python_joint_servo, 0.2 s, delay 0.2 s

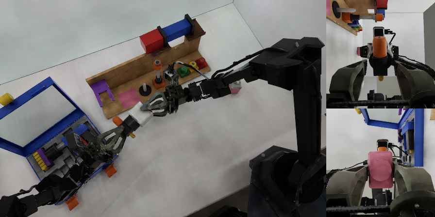R joints 4 40 29 -76 -84 111, 379 -46 150, 18 98 -1, -3 0 -100, 38. L joints -8 41 39 65 -89 -101, 356 44 146, 29 -95 5, 0 5 100, 49. Camera 153 15 763, 31 -17 -94, -51 -86 -1
right.servo_j([0.063, 0.690, 0.505, -1.332, -1.468, 1.930])
right.gripper.move(0.038)
left.servo_j([-0.144, 0.712, 0.676, 1.134, -1.553, -1.766])
left.gripper.move(0.049)

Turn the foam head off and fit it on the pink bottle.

right.gripper.move(0.000)
left.servo_j([-0.161, 0.712, 0.674, 1.125, -1.548, -1.780])
left.gripper.move(0.048)
